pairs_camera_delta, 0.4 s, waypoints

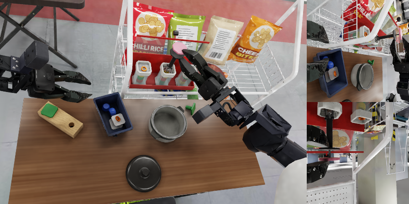R 96 -154 715, -63 -75 20, 26 -45 -85, 30. L -201 -40 678, 66 11 74, 21 92 -33, 36. Camera 747, 25 -44 -86

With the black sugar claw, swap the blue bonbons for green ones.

R: position x=+1 y=-1 z=-1 rotation rx=+0.0 ry=+0.0 rz=+0.0 grip=-11 | L: position x=+6 y=-7 z=-4 rotation rx=+3.7 ry=+2.2 rz=+3.0 grip=-1
